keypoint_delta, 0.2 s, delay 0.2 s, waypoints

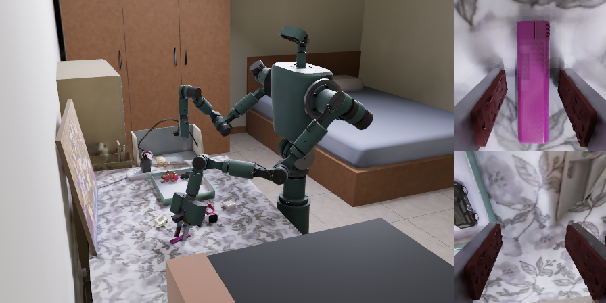R -212 737 2110, 0 100 1, -13 -1 99, 43. L -171 855 1441, -26 94 -23, -66 0 75, 34. Camera 872, 0 34 94, 100 0 0

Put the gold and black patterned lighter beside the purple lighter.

R500499499500501497499500505 L505480505497500503503500497
